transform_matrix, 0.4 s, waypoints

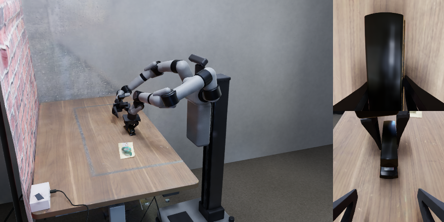R 430 -304 60, -2 86 -50, 100 1 -1, 77. L 429 -169 20, 9 -33 -94, -100 0 -9, 37. Base. Camera 929 1644 819, -36 -87 -34, -92 38 0
right matrix: 0.001 1.000 -0.016 0.430 0.502 0.013 0.865 -0.304 0.865 -0.009 -0.502 0.060; gripper: 0.077
left matrix: -0.027 -0.995 0.091 0.429 -0.942 -0.005 -0.335 -0.169 0.333 -0.095 -0.938 0.020; gripper: 0.037
base: 0.000 0.000 0.000

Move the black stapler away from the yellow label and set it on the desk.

right matrix: 0.007 1.000 -0.005 0.430 0.497 0.001 0.868 -0.305 0.868 -0.009 -0.497 0.060; gripper: 0.070
left matrix: -0.035 -0.994 0.104 0.431 -0.935 -0.004 -0.356 -0.170 0.354 -0.110 -0.929 0.023; gripper: 0.064
base: 0.000 0.000 0.001
